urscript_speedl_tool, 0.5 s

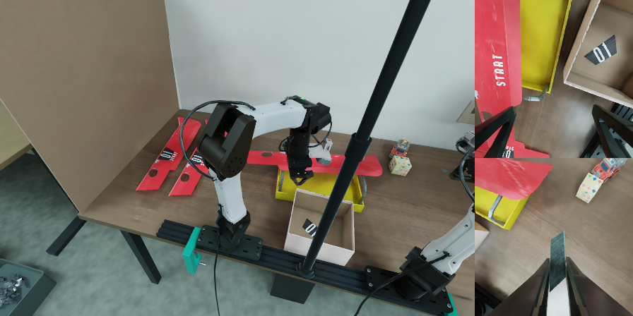R 650 500 485, -14 87 48, 96 1 28, 16. L 194 548 551, 12 99 11, 3 11 -99, 93. Camera 725, 0 67 74, 100 0 0

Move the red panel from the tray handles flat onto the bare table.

speedl(in_tool([0.000, 0.000, 0.000, 0.00, 0.00, 0.00]), a=5) # right
rq_move(254) # right
speedl(in_tool([-0.089, -0.150, -0.024, 0.09, 0.00, -1.21]), a=5) # left
rq_move(0) # left
